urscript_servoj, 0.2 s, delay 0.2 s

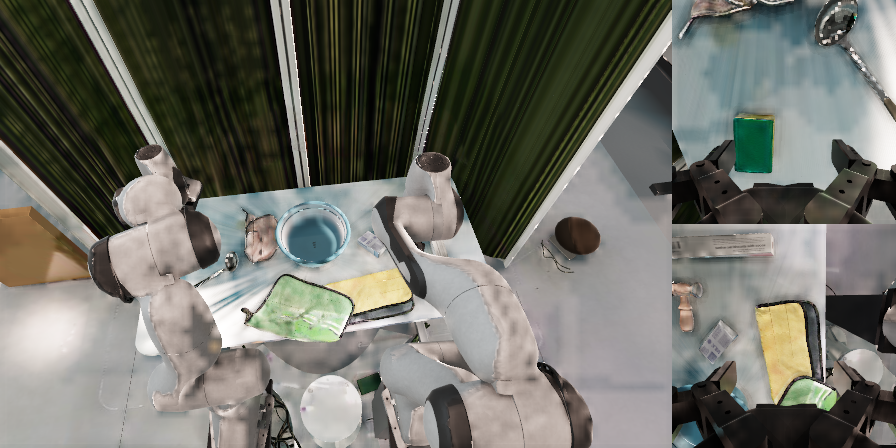R joints 0 -39 1 -152 0 112 44, 335 -240 318, -1 -1 -100, -100 -4 1, 85. L joints 6 16 13 -120 -5 136 76, 548 442 158, 0 0 -100, -99 14 0, 85. Camera -186 -17 1254, 53 -2 -85, -5 -100 0
servoj([0.0068, -0.6882, 0.0197, -2.6593, 0.0032, 1.9627, 0.7719]) # right
rq_move(0) # right
servoj([0.1113, 0.2849, 0.2273, -2.0938, -0.0906, 2.3714, 1.3285]) # left
rq_move(0) # left

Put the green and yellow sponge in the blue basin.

servoj([0.1544, 0.4375, 0.2139, -1.9412, -0.1251, 2.3681, 1.3955]) # left
